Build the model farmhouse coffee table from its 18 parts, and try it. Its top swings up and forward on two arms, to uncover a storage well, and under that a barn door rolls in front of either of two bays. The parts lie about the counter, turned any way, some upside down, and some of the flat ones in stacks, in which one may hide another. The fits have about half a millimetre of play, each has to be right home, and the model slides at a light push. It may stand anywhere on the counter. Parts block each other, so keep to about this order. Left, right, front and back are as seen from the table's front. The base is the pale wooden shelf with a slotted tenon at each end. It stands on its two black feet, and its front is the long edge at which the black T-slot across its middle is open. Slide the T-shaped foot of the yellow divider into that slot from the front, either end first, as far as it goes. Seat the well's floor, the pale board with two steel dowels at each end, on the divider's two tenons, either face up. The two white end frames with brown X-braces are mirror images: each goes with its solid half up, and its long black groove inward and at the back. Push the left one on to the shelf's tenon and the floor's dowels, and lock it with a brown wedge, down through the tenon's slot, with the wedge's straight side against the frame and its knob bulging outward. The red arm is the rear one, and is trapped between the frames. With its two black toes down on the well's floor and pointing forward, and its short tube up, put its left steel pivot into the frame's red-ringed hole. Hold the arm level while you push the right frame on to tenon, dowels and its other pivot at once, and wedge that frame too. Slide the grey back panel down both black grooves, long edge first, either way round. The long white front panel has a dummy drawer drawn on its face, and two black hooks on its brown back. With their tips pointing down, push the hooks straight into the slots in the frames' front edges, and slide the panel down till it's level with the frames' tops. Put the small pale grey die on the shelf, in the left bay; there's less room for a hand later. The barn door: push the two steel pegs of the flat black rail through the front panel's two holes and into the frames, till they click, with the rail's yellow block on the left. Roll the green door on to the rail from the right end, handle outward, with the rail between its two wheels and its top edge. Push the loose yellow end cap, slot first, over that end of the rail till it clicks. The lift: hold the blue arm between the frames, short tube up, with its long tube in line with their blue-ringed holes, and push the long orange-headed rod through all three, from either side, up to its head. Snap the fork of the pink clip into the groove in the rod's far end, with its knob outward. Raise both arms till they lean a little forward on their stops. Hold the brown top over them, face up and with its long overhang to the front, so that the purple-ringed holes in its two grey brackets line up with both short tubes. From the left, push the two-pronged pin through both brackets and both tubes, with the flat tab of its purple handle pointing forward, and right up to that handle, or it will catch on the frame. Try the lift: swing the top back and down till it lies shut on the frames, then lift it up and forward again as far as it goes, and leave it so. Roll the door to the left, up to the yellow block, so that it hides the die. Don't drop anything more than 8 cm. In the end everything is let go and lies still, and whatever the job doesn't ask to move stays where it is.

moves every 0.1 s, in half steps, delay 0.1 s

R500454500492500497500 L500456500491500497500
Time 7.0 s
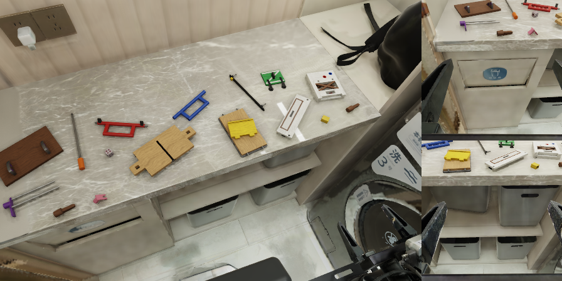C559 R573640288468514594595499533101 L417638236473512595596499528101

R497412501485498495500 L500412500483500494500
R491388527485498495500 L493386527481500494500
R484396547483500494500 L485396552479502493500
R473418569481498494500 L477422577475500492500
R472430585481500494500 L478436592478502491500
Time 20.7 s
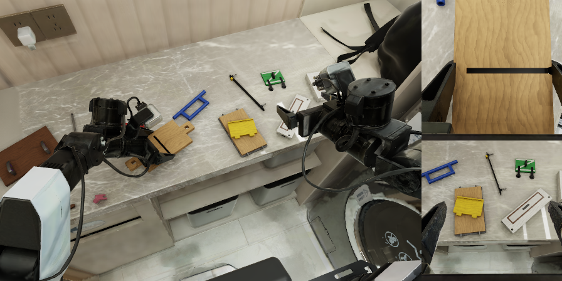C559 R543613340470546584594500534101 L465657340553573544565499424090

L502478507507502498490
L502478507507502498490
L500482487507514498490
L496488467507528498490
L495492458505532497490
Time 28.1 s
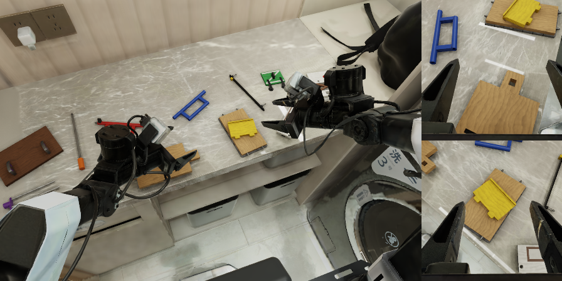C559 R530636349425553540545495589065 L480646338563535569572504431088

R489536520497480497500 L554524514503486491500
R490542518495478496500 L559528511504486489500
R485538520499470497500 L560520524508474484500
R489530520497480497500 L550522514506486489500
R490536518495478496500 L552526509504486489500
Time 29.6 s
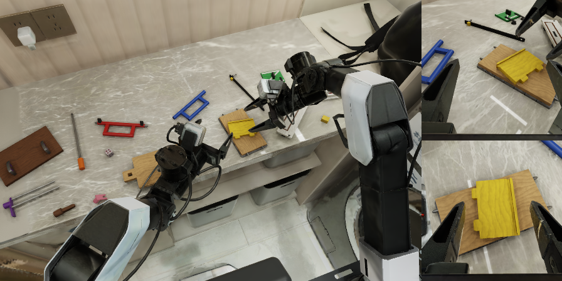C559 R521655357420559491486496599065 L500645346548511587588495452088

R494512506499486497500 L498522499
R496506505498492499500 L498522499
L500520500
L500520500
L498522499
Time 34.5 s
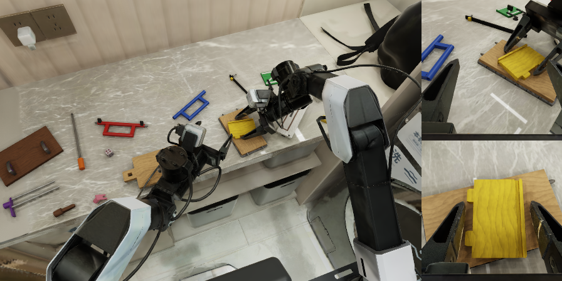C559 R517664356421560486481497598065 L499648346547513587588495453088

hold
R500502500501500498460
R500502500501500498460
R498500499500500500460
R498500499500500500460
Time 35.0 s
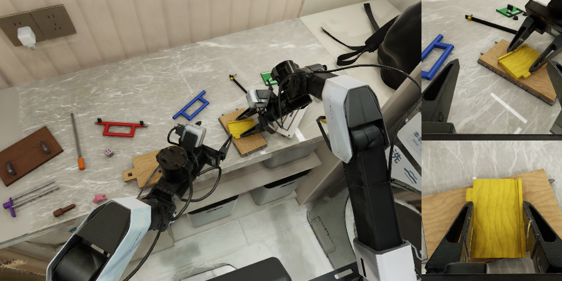C559 R517664357422561486481497598048 L499648346547513587588495453088

R498500499500500500460
R498500499500500500460
R498492499
R498484499
R498468499
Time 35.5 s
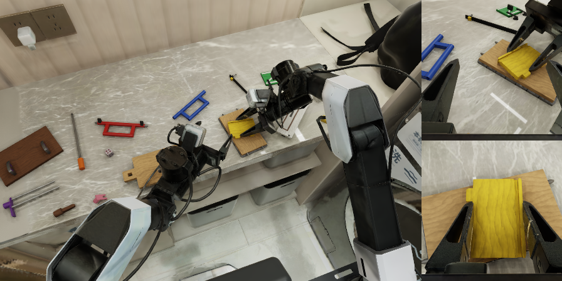C559 R517663357422561486481497598048 L499648346547513587588495453088

R498454499
R497450501
R497452501
R498472499
R498490499
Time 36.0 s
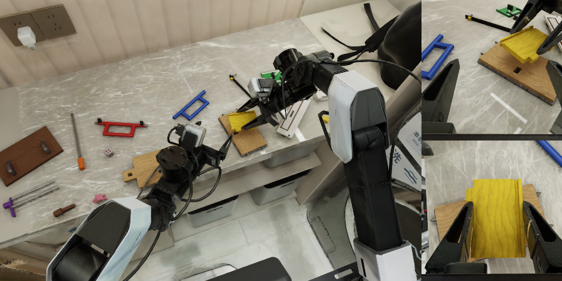C559 R516653357422561487481496598048 L499648346547513587588495453088

hold
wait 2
R492500499483508501490
R487498500470516503490
R484498503469518505490
R484498503467518504490
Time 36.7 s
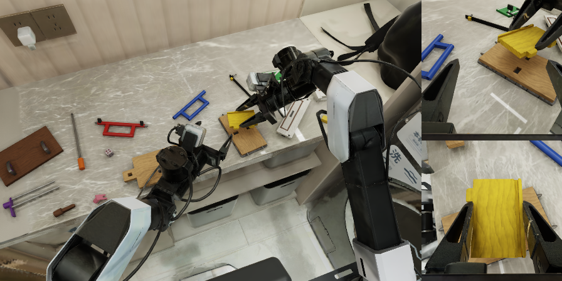C559 R515653357420557484491514599048 L499648346547513587588495453088

R484496503469518505490
R484498505469518505490
R484498503471516505490
R482496503472516503490
R484496503470518503490
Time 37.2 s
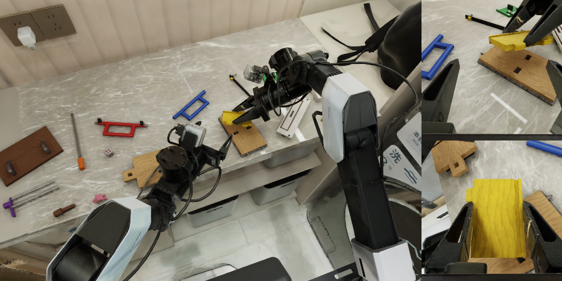C559 R511652357415550483506543590048 L499648346547513587588495453088

R484496503469518505490
R485496501469518505490
R485494501469518505490
R483494501472518503490
R485496501472518503490
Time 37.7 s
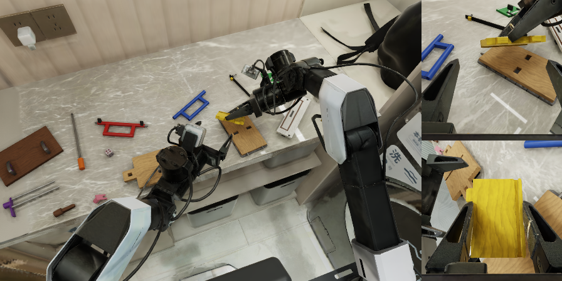C559 R507652358411542484520568570048 L499648346547513587588495453088

R485494499471516505490 L501502511
R487494500473514504490 L501506521499498502500
R491496501484510503490 L499506521
R492496499491506503490 L501502517
R494494500491506503490 L501500515
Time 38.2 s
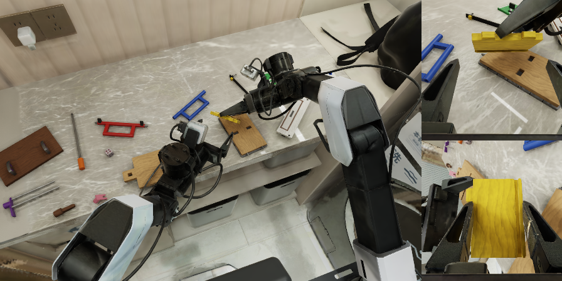C559 R504651358408537487526582551048 L500649349546514587589495454088

R494494500491506501490 L503500518
R494494500491506501490 L503502518
R494496500491506501490 L503502516
R496496501493504502490 L502502513
R497496501 L501500509
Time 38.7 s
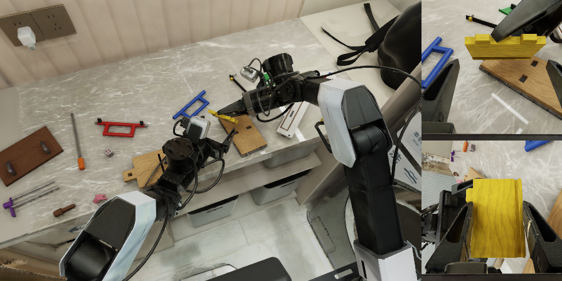C559 R503651358407535488528587541048 L502649352546514587589495454088

R497496501 L498498506
L497498503
L497496503
L497498503
L497498503
L497498501
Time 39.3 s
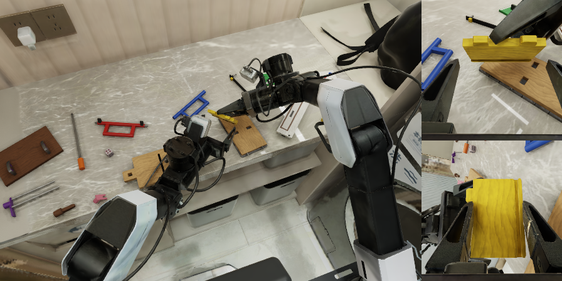C559 R503651358407535489527587541048 L502650352546514587589495454088

L497498501
L497498501
L497498501
L497498501
L497498501
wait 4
L508498509
L513498517503500499500
L516500516
L517508512
L513506506
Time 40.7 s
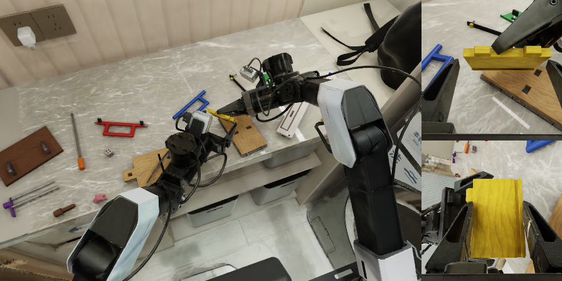C559 R503650358407535489527587541048 L503649356546513588589495455088

L510502508
L512502508
L513504511
L514506509
L509506503
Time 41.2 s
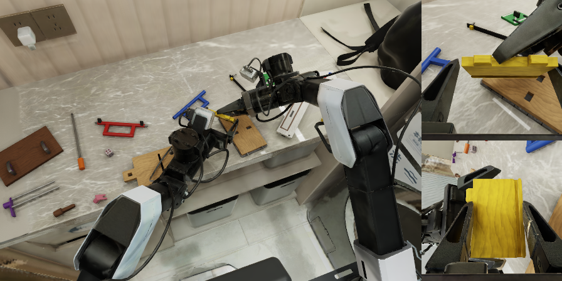C559 R503650358407535489527587541048 L504649359546512588589495455088

L508504501
L507502498501500498460
L507502498501500498460
L503502499500500500460
L503502497498500499460
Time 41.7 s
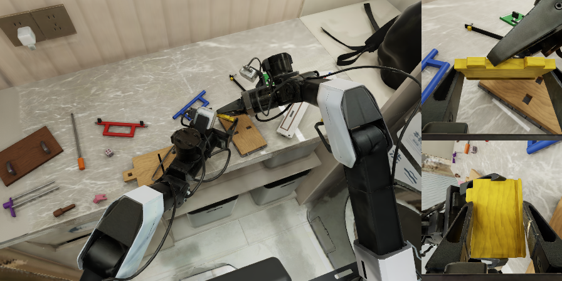C559 R502650358407534489527587542048 L505649359546512588589495454076

L503504497498500499460
L504502499
L503504499
L503502497
L503502497
L503502499
L503504499
hold
L503500499
L503502499
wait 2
R500502500500500500514
R500504500501500498512
R500504500501500498509
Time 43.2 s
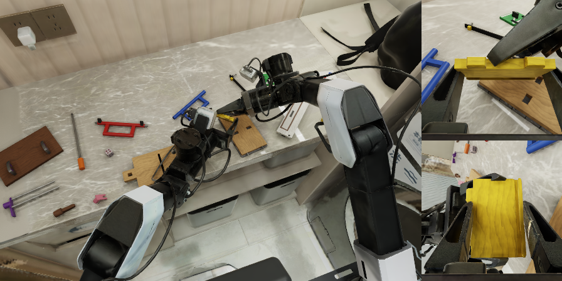C559 R503650358407535488527587541058 L505649359546512588589495455076

hold
hold
hold
R523490508 L488490473495514509490
R547478511502502501500 L475482448491526516490
R542480514 L470476463494516511490
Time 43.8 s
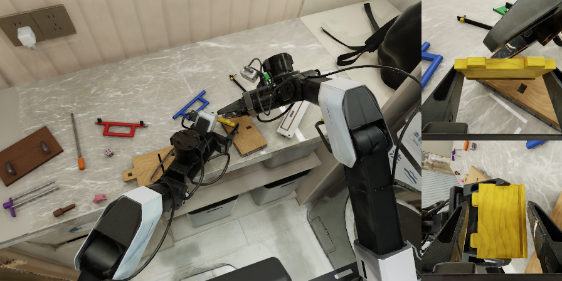C559 R506649358407535488528587541059 L505652353554520582584497445076

R527484509508498503500 L466472463497510508490
R517484499513492504500 L470486444496516511490
R516484501513492504500 L467496432492518512490
R511492499516490503540 L461494434492516510490
R500492494518488504540 L461492434494516511490
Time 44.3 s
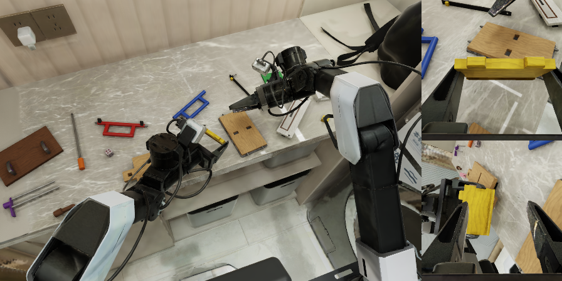C559 R511645359407534486522582553073 L498649340563529572576500434076

R493490489517488506528 L463498433494514511490
R490492486520488504509 L463502433492514510490
R485494482520486504500 L464502431492516510490
R483494482520486504500 L461502434494516511490
R478498482520488504500 L461504434494516511490
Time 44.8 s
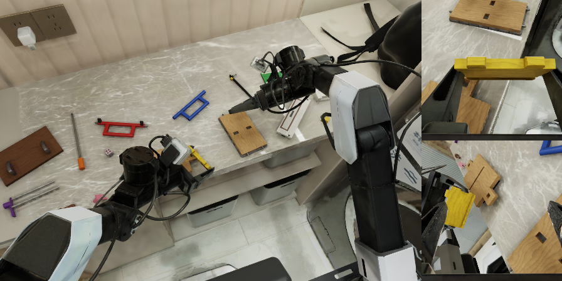C559 R509643356407533482513572569100 L490650323570539560565502424076

R475506479520488504500 L462510435492516510490
R473508479522488505500 L462510437492516510490
R466508474523486506500 L459514438492518512490
R461512470526484504500 L457518439491522514490
R466512474520488502500 L463516454492518512490
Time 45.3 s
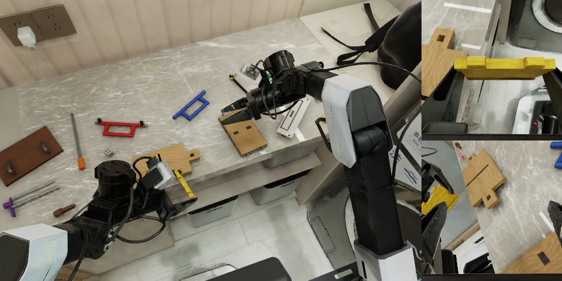C559 R502645351408533478501557582100 L481655306574551544549503413076

R461516470522486505500 L468522477491520514490
R453520463529482507500 L470530490491526516490
R445530457530480506500 L473518518492516510490
R443536456530480506500 L477512537494506504490
R464522474518488504500 L488502530
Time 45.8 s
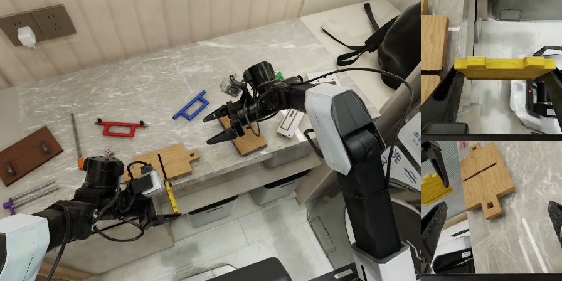C559 R491651343410535473486536592100 L475659305575560528535500406076

R466524474518488504500 L493500515
R462528475523486506500
R468526475516488503500 L499496502
R472526476514488502500 L499496502
R475522481518490504500
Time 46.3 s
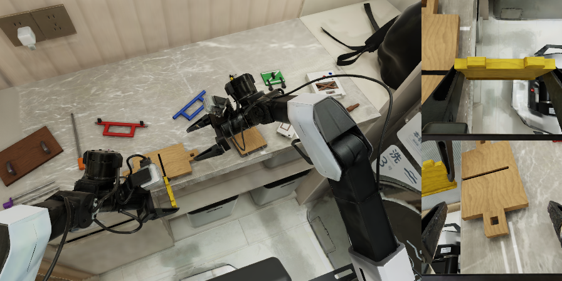C559 R483655337412536470476520595100 L474660306574561528535500406076

R478524484516490503500
R480520483514490502500
R485518489512494502500
R486512491511494504500
R488512492509494503500
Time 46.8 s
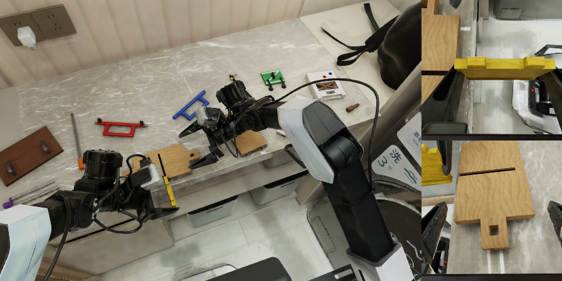C559 R479659334413537468469508595100 L474660307575561528535500406076

R488514492509494503500
R488514492510494501500
R488512492510494501500
R494508494506496502500
R497504497
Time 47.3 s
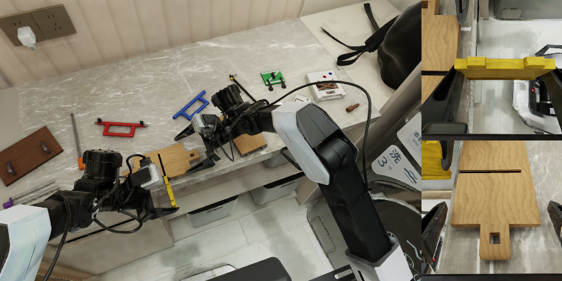C559 R477662333414538467465501594100 L474660307575560528535500406076

hold
hold
hold
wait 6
R491506495
R484510492
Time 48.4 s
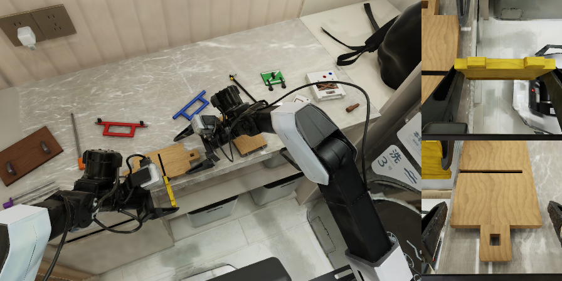C559 R476662333413538468465499594100 L474660307575560528535500406076

R480514489499502497500 L500500500499502502490
R484512491
R490506492
R489506494
R489506494
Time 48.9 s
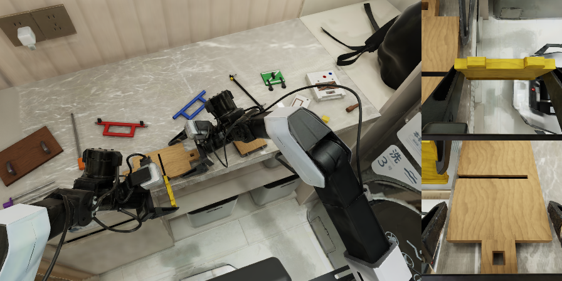C559 R472664331413538468465500594100 L474659307574561527534501406076

R487508494
R491506495
R496502499
hold
R499498502500502500460
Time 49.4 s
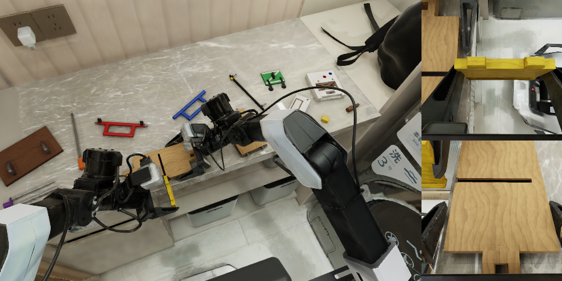C559 R471665329414538468465500594100 L474659307574561527534501406076

R499500502500502500460
R500500500498500499460
R500498500498500499460
R500500500498500499460
hold
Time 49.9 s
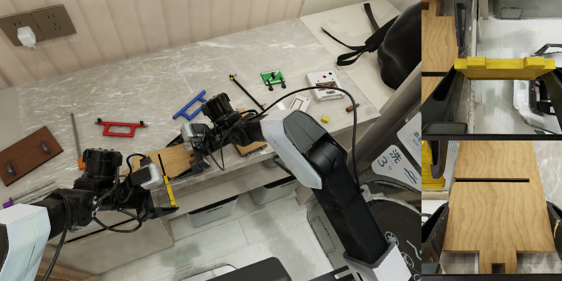C559 R470665330413538468466500594090 L474659307574561527534501406076

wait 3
L497502503
L494504504503502503490
L493502508
L494500511
L493498515
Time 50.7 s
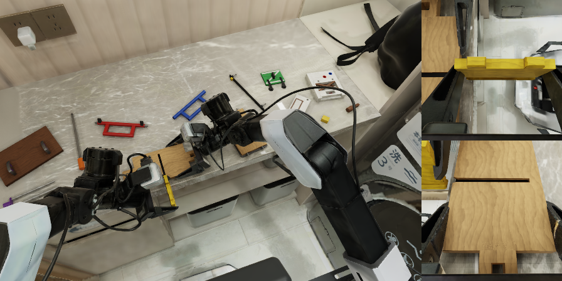C559 R470665330413539468466500594090 L473659308574561527533502406076

L493500515
L493500515
L493500515
L495502509
L496502507
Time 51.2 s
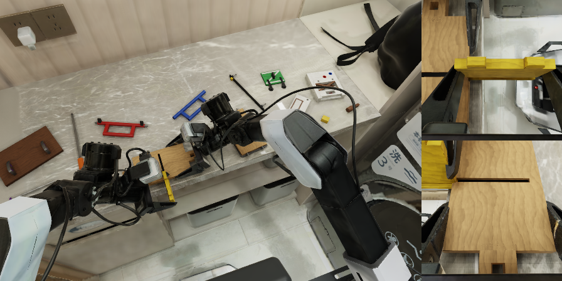C559 R470665330413539469466500594090 L472659310574562527533502405076

L497502503
L497502503
L497502503
hold
hold
hold
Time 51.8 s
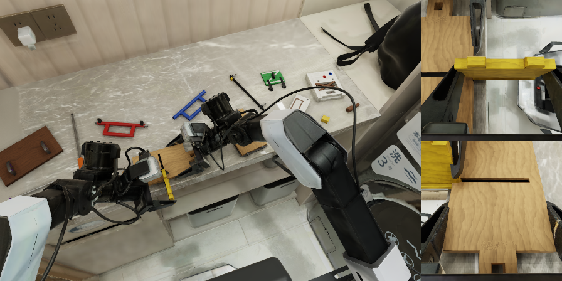C559 R470665330413539469466500594090 L472659311574561527533503406076

hold
L497500508
L495500515499500497490
L492500518
L491502520
L493502521
L491502522
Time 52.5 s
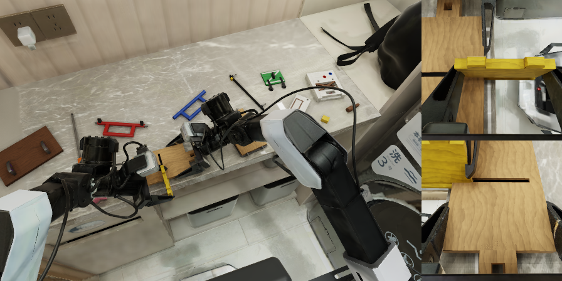C559 R470665330413539469466500594090 L471659315575561527533501405076

L493502515500500500514
L497502508500500500507
L499502504
hold
hold
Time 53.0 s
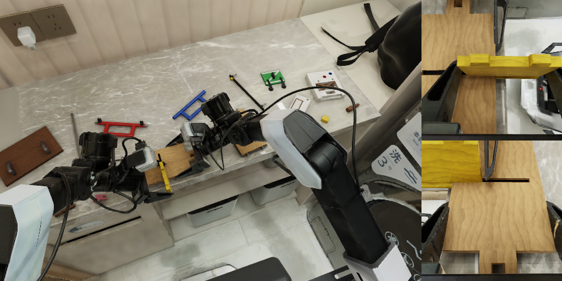C559 R470665330413539469466500594090 L470660317575561527533501406082

hold
hold
L496496511
L492496523
L489500532
L487502532
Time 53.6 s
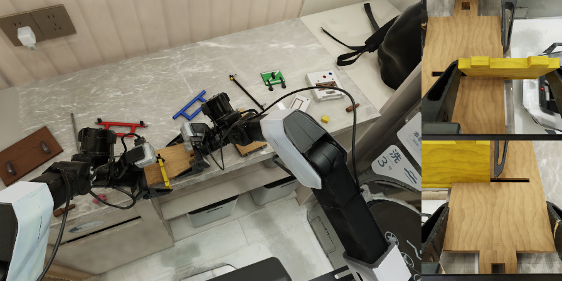C559 R470665330413539469466500594090 L469659320575561527532502405082

L491502520498500499500
L492500518
L494500519
L494500519
L496502513
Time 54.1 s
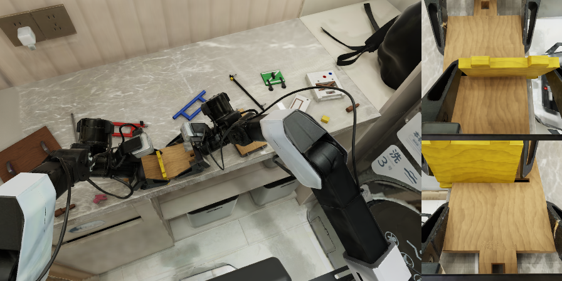C559 R470665330413539469466500594090 L467659325575561526532501405082

L496500511
L496500513
L497500509
L497502509
L494500511
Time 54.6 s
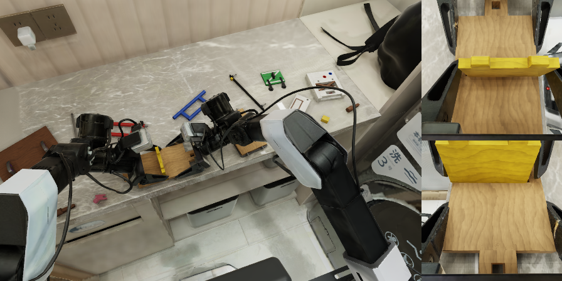C559 R470665330413539469466500594090 L466659328575561526532501405082

L495500509
L499502504
hold
hold
R500500500500500500514 L504498495500500500510
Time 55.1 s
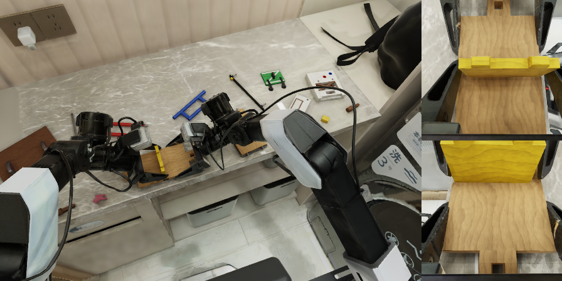C559 R470665330413539469466500594090 L466659328575561526532500405082

R500502500498500499512 L509496486500502500510
R500502500498500499510 L507496485498502499505
L504494493
R501500504 L505496497
R501500504 L505498497
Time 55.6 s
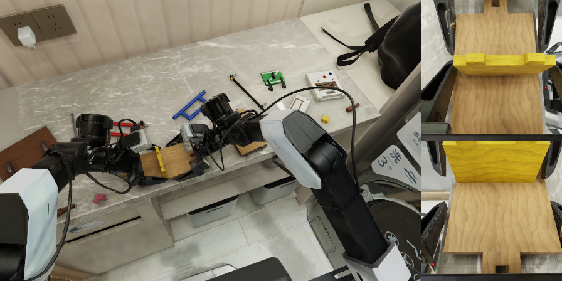C559 R470666329414539468465502594100 L466660327575561525532500405092

R523488514 L484482491
R546476526504502501500 L463466486
R558470534 L454456485513500494500
R558466534 L454456485523500487500
R546478526500516500494 L465462472528504484500
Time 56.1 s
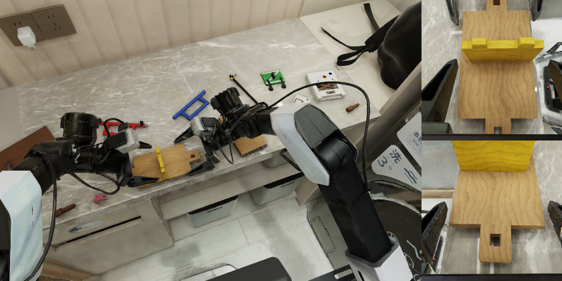C559 R479662332414539467465502594101 L459653324578555528530506405092

R536486525500532500494 L468464468531506483500
R534490518504536501500 L474462464532506481500
R535492514504536501500 L474462464532504481500
R539494517504538499500 L474462464532506481500
R541494518504538499500 L472464463532506481500
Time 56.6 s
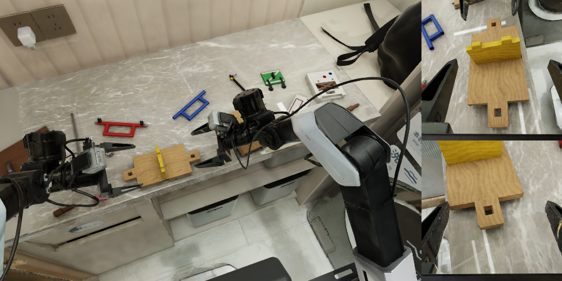C559 R487659337408539494495502600095 L453643317588531536527529408092

R542494518504538501500 L482480477518502491500
R544496519502536501500 L493496489
R547498518502536501500
R546496519502538501500
R546498519503538499500
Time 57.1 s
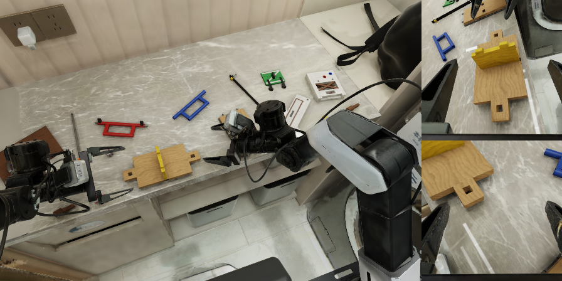C559 R497659342411539525528502596095 L450641315589524538528535411092

R546496519504538499500
R543496516504536501500
R540498513502534501500
R542498514502536501500
R541496516502536501500
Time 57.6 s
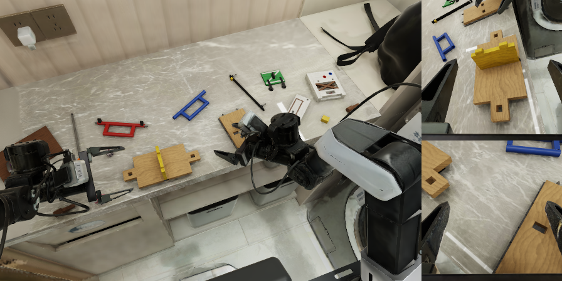C559 R508659346425539553558501581095 L450641314589524538528535411092

R539496515502536501500
R535496514503534499500
R521496507503520499500
R517496506504518501500
R522494509504522501500
